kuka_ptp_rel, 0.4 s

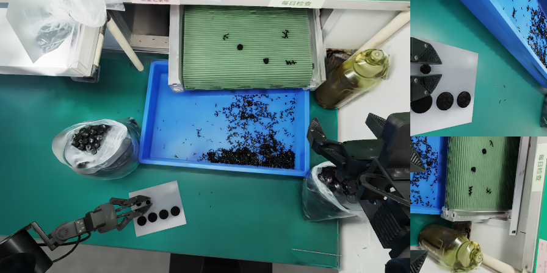R joints 45 -8 0 -153 0 49 0, 318 -233 299, 78 1 -62, 9 -99 10, 103. L joints 24 42 -31 -47 2 -52 -22, 64 265 25, 31 -68 -66, -91 -42 1, 14. Camera 159 20 791, 19 8 -98, 7 -100 -7

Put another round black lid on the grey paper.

L: PTP_REL {A1 -0.62, A2 -0.50, A3 -0.17, A4 1.40, A5 -0.39, A6 -0.79, A7 0.04}
L: GRIP(28.9)
